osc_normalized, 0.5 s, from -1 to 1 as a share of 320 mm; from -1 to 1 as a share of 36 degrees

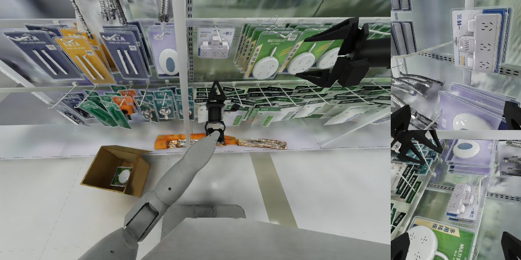R 510 -243 982, 53 76 -37, 22 30 93, 89. L 608 -27 805, 86 0 51, 51 0 -86, 89. Base. Camera 160 59 1164, 54 0 -84, 0 -100 0

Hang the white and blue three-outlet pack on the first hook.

[0.000, 0.000, 0.000, 0.000, 0.000, 0.000, -1.00, 0.000, -0.005, -0.004, 0.000, 0.010, -0.004, -1.00, 0.000, 0.000, 0.000]
